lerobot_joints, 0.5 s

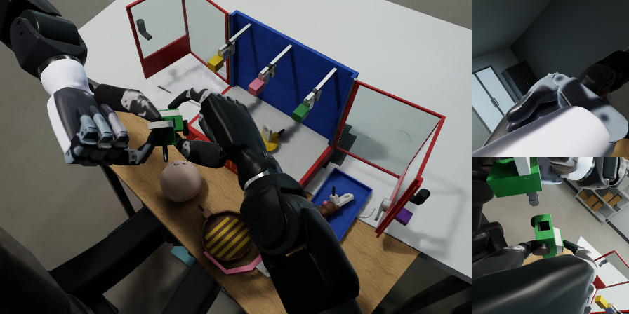R joints -74 -61 62 -24 46 -4 0, 354 -36 368, -43 82 -37, 64 57 51, 32, tips -22 104 165, -24 155 181, -27 98 112, -47 103 114, -63 103 107. L joints -102 48 -74 -29 120 7 21, 298 -90 459, 65 -74 17, -59 -63 -51, 6, tips 47 116 156, 48 149 159, 42 111 102, 62 113 95, 78 117 89. Camera 156 -340 821, 40 37 -84, 68 -74 0
{"right_j1.pos": -73.5, "right_j2.pos": -61.1, "right_j3.pos": 61.9, "right_j4.pos": -24.3, "right_j5.pos": 46.0, "right_j6.pos": -4.4, "right_j7.pos": 0.2, "right_grip.pos": 45, "right_thumb_x.pos": -22.0, "right_thumb_y.pos": 103.7, "right_thumb_z.pos": 164.6, "right_index_x.pos": -24.1, "right_index_y.pos": 155.4, "right_index_z.pos": 181.0, "right_middle_x.pos": -27.0, "right_middle_y.pos": 97.7, "right_middle_z.pos": 112.0, "right_ring_x.pos": -46.5, "right_ring_y.pos": 102.7, "right_ring_z.pos": 113.6, "right_little_x.pos": -63.4, "right_little_y.pos": 102.8, "right_little_z.pos": 107.3, "left_j1.pos": -101.6, "left_j2.pos": 47.6, "left_j3.pos": -74.5, "left_j4.pos": -29.0, "left_j5.pos": 120.5, "left_j6.pos": 6.6, "left_j7.pos": 20.5, "left_grip.pos": 8, "left_thumb_x.pos": 47.5, "left_thumb_y.pos": 116.1, "left_thumb_z.pos": 156.1, "left_index_x.pos": 48.3, "left_index_y.pos": 148.9, "left_index_z.pos": 159.3, "left_middle_x.pos": 41.9, "left_middle_y.pos": 110.8, "left_middle_z.pos": 102.4, "left_ring_x.pos": 61.7, "left_ring_y.pos": 113.0, "left_ring_z.pos": 95.2, "left_little_x.pos": 77.5, "left_little_y.pos": 117.3, "left_little_z.pos": 89.1}

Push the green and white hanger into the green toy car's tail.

{"right_j1.pos": -73.5, "right_j2.pos": -61.1, "right_j3.pos": 61.9, "right_j4.pos": -24.3, "right_j5.pos": 46.0, "right_j6.pos": -4.4, "right_j7.pos": 0.2, "right_grip.pos": 0, "right_thumb_x.pos": -21.9, "right_thumb_y.pos": 103.0, "right_thumb_z.pos": 164.9, "right_index_x.pos": -24.1, "right_index_y.pos": 155.3, "right_index_z.pos": 181.0, "right_middle_x.pos": -27.0, "right_middle_y.pos": 97.7, "right_middle_z.pos": 112.0, "right_ring_x.pos": -46.5, "right_ring_y.pos": 102.7, "right_ring_z.pos": 113.6, "right_little_x.pos": -63.4, "right_little_y.pos": 102.8, "right_little_z.pos": 107.1, "left_j1.pos": -96.9, "left_j2.pos": 47.6, "left_j3.pos": -71.7, "left_j4.pos": -27.1, "left_j5.pos": 122.6, "left_j6.pos": 6.2, "left_j7.pos": 24.1, "left_grip.pos": 0, "left_thumb_x.pos": 47.5, "left_thumb_y.pos": 116.0, "left_thumb_z.pos": 156.1, "left_index_x.pos": 48.3, "left_index_y.pos": 149.0, "left_index_z.pos": 159.3, "left_middle_x.pos": 41.9, "left_middle_y.pos": 110.8, "left_middle_z.pos": 102.4, "left_ring_x.pos": 61.7, "left_ring_y.pos": 113.0, "left_ring_z.pos": 95.2, "left_little_x.pos": 77.5, "left_little_y.pos": 117.3, "left_little_z.pos": 89.1}
